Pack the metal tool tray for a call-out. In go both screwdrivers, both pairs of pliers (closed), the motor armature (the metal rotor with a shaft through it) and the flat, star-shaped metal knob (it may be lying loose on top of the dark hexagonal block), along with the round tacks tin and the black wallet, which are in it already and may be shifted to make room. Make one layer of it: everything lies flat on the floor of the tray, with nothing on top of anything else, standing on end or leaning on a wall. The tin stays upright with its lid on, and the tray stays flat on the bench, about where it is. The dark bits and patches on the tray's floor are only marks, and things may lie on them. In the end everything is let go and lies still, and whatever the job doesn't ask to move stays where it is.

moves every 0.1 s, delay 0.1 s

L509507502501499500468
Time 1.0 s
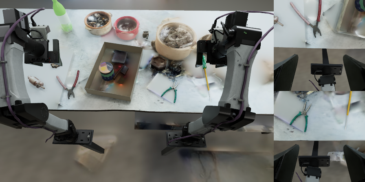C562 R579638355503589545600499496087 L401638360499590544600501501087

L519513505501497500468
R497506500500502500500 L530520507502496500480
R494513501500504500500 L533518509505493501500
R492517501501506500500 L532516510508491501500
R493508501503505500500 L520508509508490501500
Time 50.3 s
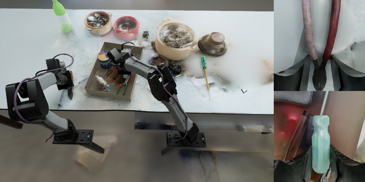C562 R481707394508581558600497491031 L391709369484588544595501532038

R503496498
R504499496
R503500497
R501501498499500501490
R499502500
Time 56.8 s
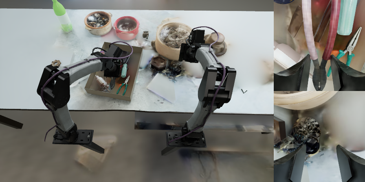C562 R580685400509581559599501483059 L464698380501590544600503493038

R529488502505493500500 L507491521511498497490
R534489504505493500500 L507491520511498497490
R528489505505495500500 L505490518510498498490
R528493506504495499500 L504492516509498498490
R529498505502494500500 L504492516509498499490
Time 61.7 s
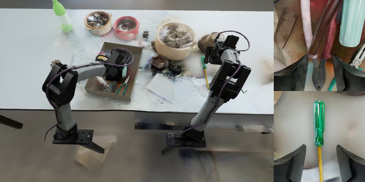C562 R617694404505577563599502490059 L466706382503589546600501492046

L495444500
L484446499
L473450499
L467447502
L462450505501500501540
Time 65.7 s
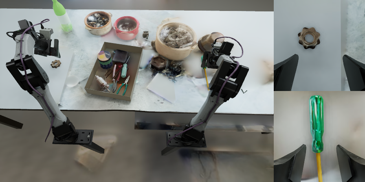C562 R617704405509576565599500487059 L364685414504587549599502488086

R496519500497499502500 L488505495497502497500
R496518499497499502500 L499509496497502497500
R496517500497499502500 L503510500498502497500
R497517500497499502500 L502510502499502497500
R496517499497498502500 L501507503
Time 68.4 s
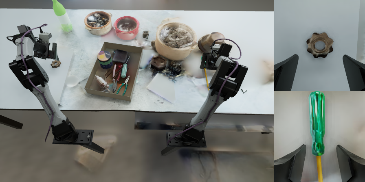C562 R617708405508576564599500488044 L358696416507588546599499487086

R494510501499498501460 L500496501
R495509500498498501477 L499496501
R495509500498498501477 L499496501
R495509500498498501477 L499496501
R495498500 L500497501
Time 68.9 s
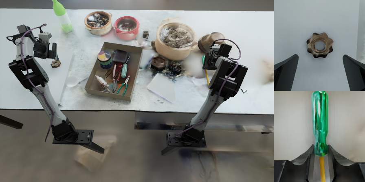C562 R617708405508576564599500488024 L358696416507588547599499486086

R494487500 L500497501
R492465497 L500498500
R489443494
R482425487
R485430491503499499490
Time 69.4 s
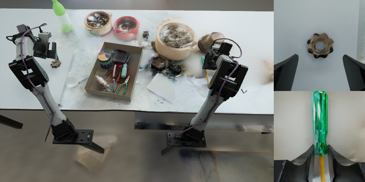C562 R614703402505580560599503488024 L357695417507588547599499486086

R482424486505500498490
R477441482504501499490
R470454474
R465463469
R462475468
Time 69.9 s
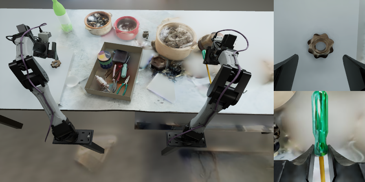C562 R606686397505577564599502490024 L357695417507588547599500486086

R462481471
R462484473500503499490
R475485482501504499490
R475484487502504498490
R472484490503505498490
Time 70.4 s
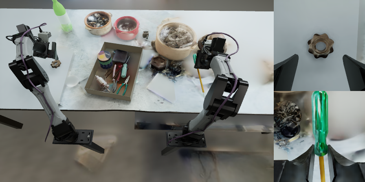C562 R590683387503579562600503492024 L357695417507588548599500486086

R463485488503504498490
R472483493504504498490
R475481497505505498490
R474483499505506498490
R467485498504506498490
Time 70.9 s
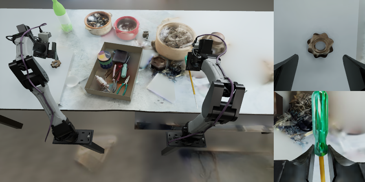C562 R576684384504580560600502491024 L358695417507588547599499486086

R473484499505504499490
R475482501505506499490
R475482501505507499490
R467483502505507498490
R474483502505505499490
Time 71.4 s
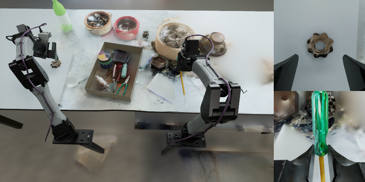C562 R562684384504580560600502492024 L358695417507588547599499486086

R476483505505506499490
R475484508504507499490
R468484510504507498490
R473485510504505499490
R476489511503506498490
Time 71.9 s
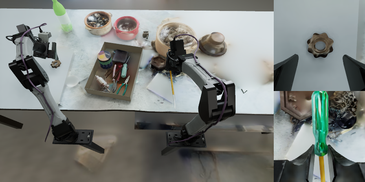C562 R545682385503578562600502493024 L358695417507588547599499486086

R476491512502507498490
R468491516503507498490
R474490512503505499490
R476491513502505498490
R476491516502506498490
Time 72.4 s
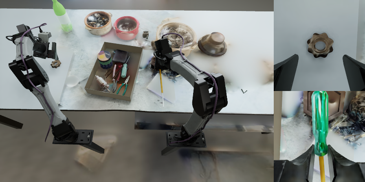C562 R532683388503579562600502492024 L358695417507588547599499486086

R469491521503506498490
R476493514502505498490
R477494514502505498490
R478494518502506497490
R471493524502506497490
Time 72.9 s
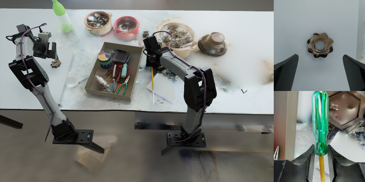C562 R521684394505578562599502490024 L358695417507588547599499486086

R478494517502505498490
R479496514501505498490
R480496516501505497490
R472495524502505497490
R479497516501504497490
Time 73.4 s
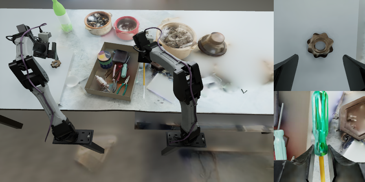C562 R509685402505578563599503489024 L358695417507588547599499486086

R481499512500504496490
R485498511500505496490
R483496516501505496490
R485499512500504496490
R489500507500504496490
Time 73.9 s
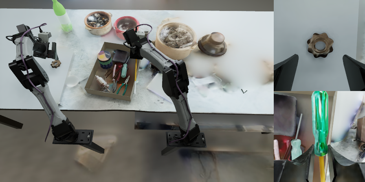C562 R497686410504577563599504488024 L358695417507588547599499486086

R497500502499504495490
R501501501500504495490
R502501502500504496490
R501502503501504496490
R500503504501503496490
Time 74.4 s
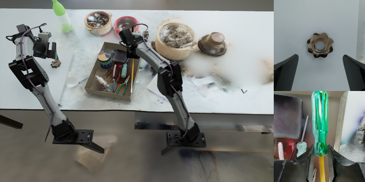C562 R494688412505578562599503487024 L358695417507588547599499486086

R499503503501503496490
R499503503501503496490
R500501503502503497490
R502499502502503497490
R503497501502503497490
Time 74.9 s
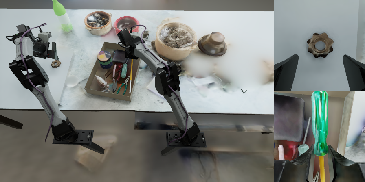C562 R492691412506578562599503487024 L358695417507588547599499486086

R503497501502503497490
R503497501502503497490
R504497501502503497490
R504497501502503497490
R503497501501503497490
R503497501501502497490
R503497501501502497490
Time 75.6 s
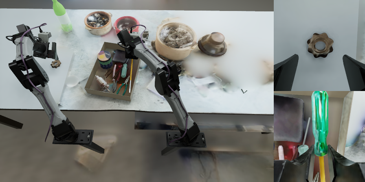C562 R492690413507578562599502486024 L358695417507588547599499486086

R503498499501502497490
R503498499501502497490
R503498500
R503498500
R503498500
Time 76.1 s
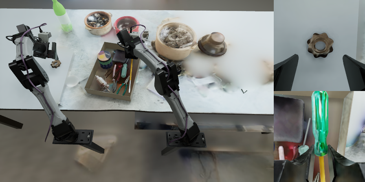C562 R492690413507578563599502486024 L358695417507588547599499486086

R503498500
R503506501501501497490
R503513502501500496490 L499500501
R502524502501500496490 L499507500499497501500
R502532503501500496490 L499514500497494503500
R501532503502500497490 L500524499497494503500
R499526505503500498490 L499530500498495503500
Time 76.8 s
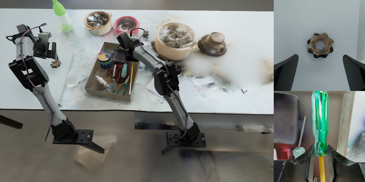C562 R493697412510578561599499485024 L357696416507588546599499488086

R499521506504500499490 L498529501499496503500
R499512506504500499490 L496516505501497504500
R499511505503500499490 L496512507502497504500
R500509505503499499490 L497513506502497504500
R500511504503499498490 L499517503501497503500
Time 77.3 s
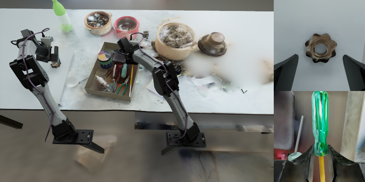C562 R493704413510578562599499485024 L357704416506589545600499490086

R502514502 L499517502500498503500
R501509502 L498510503501498504500
R501508502 L498509504501498504500
R501508502 L498512502500498503500
R500506501500499499490 L499509503501499502500
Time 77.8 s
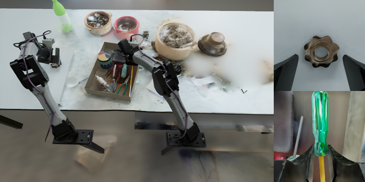C562 R492707413510577563599500485024 L357708416505589545600499491086

R498503501500499501490 L499508503502501501500
R498503501 L500508503
R498502501 L502508502
R498503501 L502508502
R498503501 L502508502
R498503501 L502508502
R498503501 L502508501
R498503501 L502508501
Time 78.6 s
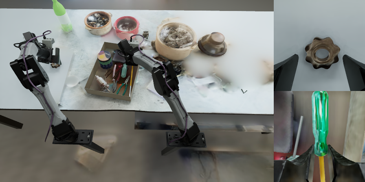C562 R493707413510577563599499485024 L357708416505588546600500491086

R498503501 L502506501
R498503501 L502504502
R499503500 L502504502
R500503500 L502504502
R500504499 L502504501
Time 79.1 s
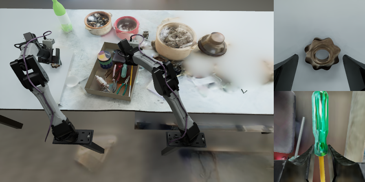C562 R492706413509577564599501485024 L357709416505588546600500491086

R501504499 L502504501
R501504499 L502504502
R501504499 L502504501
R501504499 L502504501
R501504499 L502504502
R501504499 L502504501
R501503499 L502504501
R501503499 L502504501
R501503499 L502504501
R501503499 L502504502
R501503499 L502503501
R501502500 L501502502
L502502501
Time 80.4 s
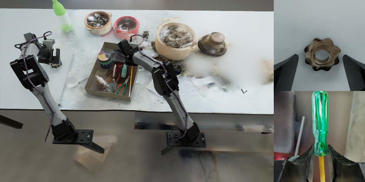C562 R492707413509577563599501486024 L357709416505588547600500490086

L502501501
L502501501
L502501501
L502501501
L502501501
L502501501
L502501501
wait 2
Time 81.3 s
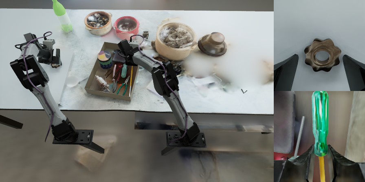C562 R492707413509577563599500486024 L357710416505588547600500490086

R500500500500500500514 L501500500500500500460
R500500500500500500509 L500500500500500499460
R500500500500500500508 L500500499499499500460
L500500499499499500460
L501500499499500500460
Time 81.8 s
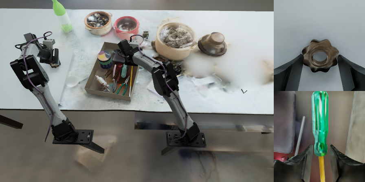C562 R492707413508577563599501486033 L357710417505588547599500490065

L500500498499499500460
R501489499 L500488498
R501477499 L500477498
R501455499 L505454497
R502436497 L509432497500500500490
R511431485496501499500 L519419494500501500490
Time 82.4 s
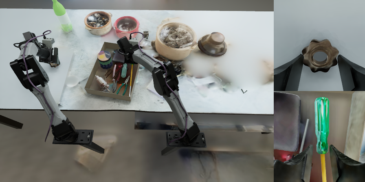C562 R491699415507576565599502486033 L357705417505588547599500490065

R521438471491502497500 L530415488
R522468468488502495540 L529435485
R525479461489502496540 L535444481498501499490
R527487457489503498539 L537450480
R531482452490503499516 L542451478501499500490
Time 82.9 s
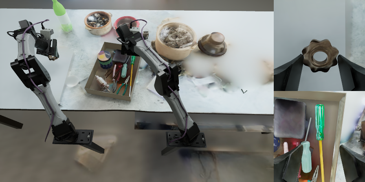C562 R494683409509579561599499486075 L364689417508589546599499485065

R520463468498503504509 L534457482
R520457470501503506500 L534463484502498502490
R523463467501504506500 L533470486502497503490
R528473460499504505500 L538475483502496503490
R520475472501504506500 L529472491504496504490
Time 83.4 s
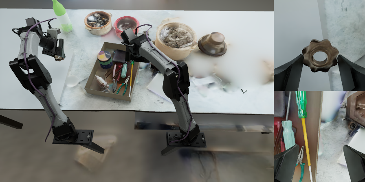C562 R504681393513585551599494486086 L382684408512591541598495482065

R519474474502504506500 L528468495507496504490
R519475473502504507500 L527468495508495505490
R525478464500505506500 L533471490507495504490
R520477472502505506500 L527471494507496504490
R519476472502505506500 L528470496508496504490
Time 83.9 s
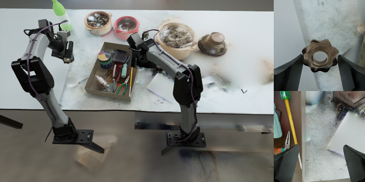C562 R511679383513587548599494485086 L395683404512591540598495480065

R521479469501504506500 L528472495507495504490
R526482462499504505500 L533474491506495504490
R521482470500504505500 L527473494507496503490
R521481470501504505500 L527473494507496503490
R524485465499504504500 L527473493507495503490
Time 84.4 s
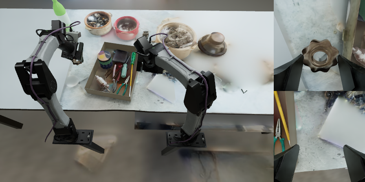C562 R518675372511587547598497483086 L411681401513591540597496477065

R529487457497504504500 L532474491507494503490
R523485466498504504500 L526474493507495503490
R516498476498504503500 L527474493507495502490
R510513484498504502500 L527475493508494502490
R508526487497504502500 L532476491507494502490
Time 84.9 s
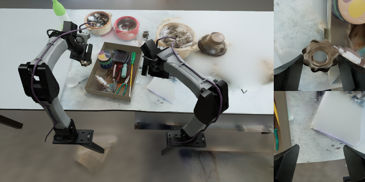C562 R524675364510589545598498482086 L423680397513591540597497476065

R505517492500504503500 L526475493507495502490
R502503497502503505500 L527474495508495502490
R500494500503503505500 L527475493508494502490
R501492499503503504500 L529476492508494502490
R502493496502503503500 L526476493508494501490
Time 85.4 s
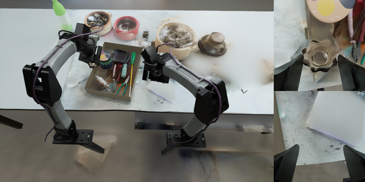C562 R525682362511590542598497481086 L438679392513591539597498474065

R503493496502503503500 L515484501508494501490
R503493495502503503500 L504490507508493501490
R503493495501503503500 L500494509507493501490
R503493495501503503500 L500495511507493501490
R504493494501503503500 L501496511507494501490
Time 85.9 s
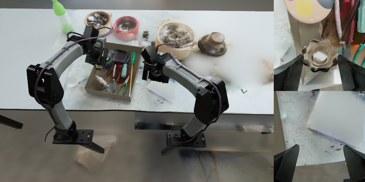C562 R525682362511590543598498481086 L445681391513590541597498474065

R504493494501503503500 L502498510506495502490
R504493495501503503500 L502499509505495502490
R504493495501503502500 L502500509505496502490
R504493495501503502500 L501502509504495502490
R504493495501503502500 L500502508504495502490
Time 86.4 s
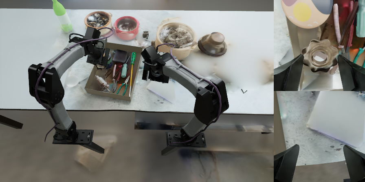C562 R525682362510590543598498481086 L447683392513590543597498475065

R504493495501503502500 L500499507504495502490
R504493494501503502500 L499496506504496502490
R504493495501503502500 L498493506504496502490
R504494495 L498493506504496502490
R504496495 L498493506504496502490
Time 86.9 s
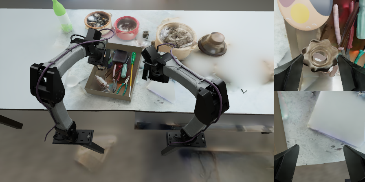C562 R525681362510590543598499479086 L447684393513590543597498475065

R504496495 L498493506504496502490
R504496495 L498493506504496502490
R504497495 L497493506504496502490
R504496495 L498494505503496502490
R504496495 L499494504503497501490
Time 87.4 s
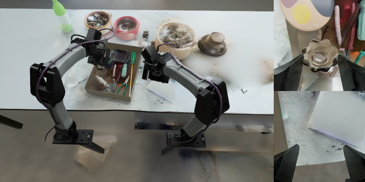C562 R525681362510590543598499479086 L447684393511589544597499477065

R504496495 L499494504503498500490
R504496494 L500494503
R504497495 L499495503
R504497495 L499495502
R504498495 L499495502
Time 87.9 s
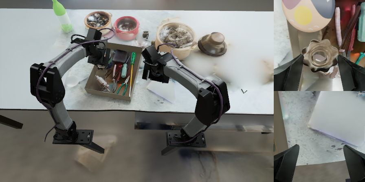C562 R525681362510589544598500479086 L447684394511589545597500477065

R504499495 L499495501
R504499495 L499495501
R504498495 L499495501
R504498496 L499495501
R504498496 L499495501
R503498496 L499495501
R503498495 L499495501
R503498495 L499496501
R503498495 L500496501
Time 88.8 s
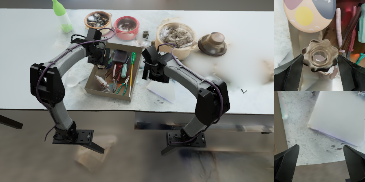C562 R525681362510589544598500478086 L446684394510589545598500479065

R503498495 L500496500
R503498496 L500496500
R503498496 L500496500
R502499497 L500496500
R502500497 L500496500
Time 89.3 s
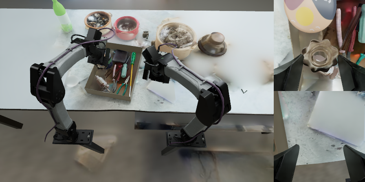C562 R525680362509589544598501478086 L446684394510588546598500479065

R502500497 L500496500
R502500497 L500496500
R502500497 L500496500
R502500497 L500496500
R502500497 L500497500
R502500498 L500497500
R501500498 L500497500
L500497500
L500497500
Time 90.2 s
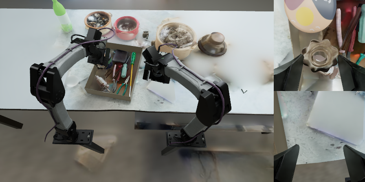C562 R525680361510590543598500478086 L446684394510588546598500479065

L500498500
hold
hold
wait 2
L501506500
L501512500
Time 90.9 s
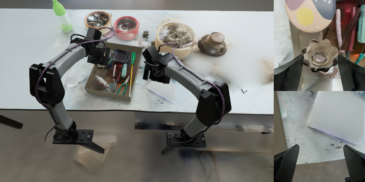C562 R525680361510590543598500478086 L446683394510588546598500479065

L501524499
L502532500499500501490
L503536502
L503536505
L503530505
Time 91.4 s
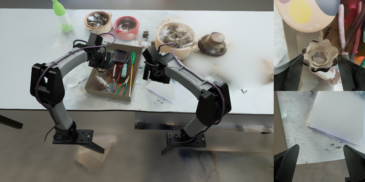C562 R525680361510590543598500478086 L446692393510588546598500478065

L502531505
L502532505
L501536503
L501533501497500501490
L501530501497500501490
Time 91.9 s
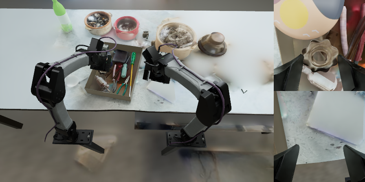C562 R525680361510590543598500478086 L447699393510587548598500478065

L501526502
L501527501497500501490
L500528499496500501490
L500527498496500501490
L500526498496500501490
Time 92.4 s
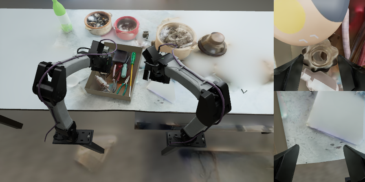C562 R525680361510590543598500478086 L447702394511586549598500478065

L500525498496500501490
L499523499496500501490
L499521498496500501490
L499520498496500501490
L499519497496500501490
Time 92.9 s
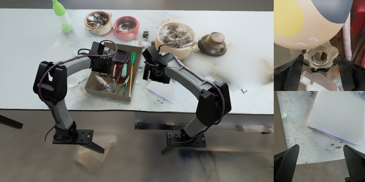C562 R525680361510590543598500478086 L447703395511586550598500478065

L498519497495500501490
L498519497495500501490
L498519497495500501490
L498519497495500501490
L498519497495500501490
L498519497495500501490
L499516497496500501490
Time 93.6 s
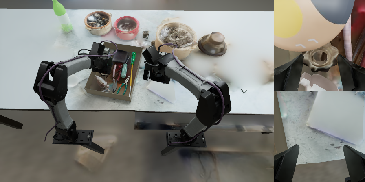C562 R525680361510590543598500478086 L447706394510587548598500478065

L500509498
L501502499
hold
hold
L499501500500500500514
